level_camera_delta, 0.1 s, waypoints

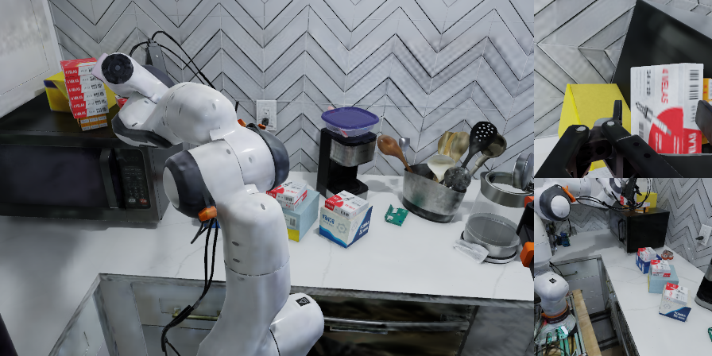R -385 410 1185, -17 45 88, 24 88 -41, 66. Camera 835, 0 51 86, 100 -1 0

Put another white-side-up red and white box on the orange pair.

R491503517501497500501
